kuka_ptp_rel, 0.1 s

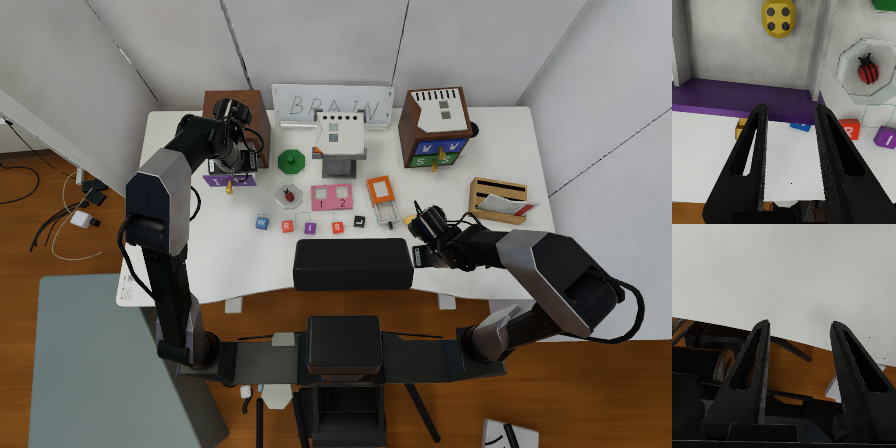R joints 37 91 -33 16 -9 31, 192 -218 107, 19 2 -98, 7 -100 -1, 42. L joints -15 120 -99 52 8 -19, 404 240 167, 21 5 -98, 8 -100 -3, 34. Camera -10 8 983, 32 0 -95, -2 -100 0

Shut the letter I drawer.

R: GRIP(42.1)
L: PTP_REL {A1 0.55, A2 -3.97, A3 8.63, A4 -8.71, A5 0.23, A6 1.90}
L: GRIP(34.1)
